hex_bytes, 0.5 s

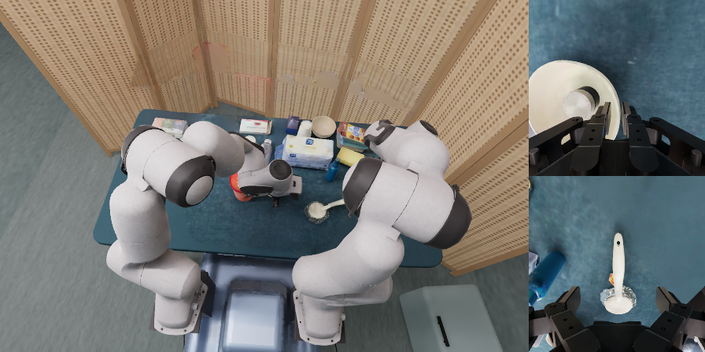R 404 975 530, -33 94 -10, 30 0 -95, 85. L 69 1076 531, 2 98 20, -6 20 -98, 15. Camera 1131, 2 86 50, 100 -2 0

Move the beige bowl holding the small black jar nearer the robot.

8008008008008008000007FA7E556780B7F68001EA
